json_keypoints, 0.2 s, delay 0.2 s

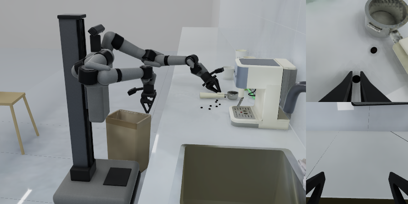R 308 -190 -15, 0 -1 -100, 3 100 -1, 89. L 694 33 19, 66 -31 -68, -41 -91 2, 10. Camera 484 -1691 573, -9 93 -34, 99 10 0
{"right": {"points": [308.2, -188.3, 105.3, 306.4, -244.4, -13.9, 309.9, -135.7, -15.5]}, "left": {"points": [614.6, 70.8, 101.0, 687.7, 19.5, 19.3, 700.2, 47.1, 18.8]}}

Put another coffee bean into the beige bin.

{"left": {"points": [580.4, 89.6, 152.1, 657.2, 43.6, 71.4, 666.4, 64.3, 71.5]}}
